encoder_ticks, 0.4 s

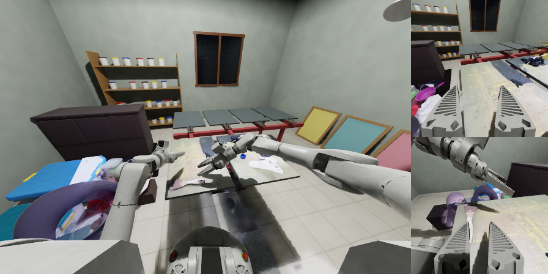R joints -13 -40 -74 -77 38 -9 57, 383 63 66, -5 81 -58, 100 5 -2, 57. L joints 73 6 -4 -129 -2 64 -9, 498 236 113, 88 -10 -47, -11 -99 0, 119. Base. Camera -119 26 590, 86 0 -50, 0 -100 0
1897,1591,1207,1172,2479,1946,2694,57,2883,2119,2005,581,2020,2772,1941,119,0,0,2048

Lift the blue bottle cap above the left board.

2067,1435,951,1140,2735,1937,2450,58,2883,2119,2005,581,2020,2772,1941,119,0,0,2048
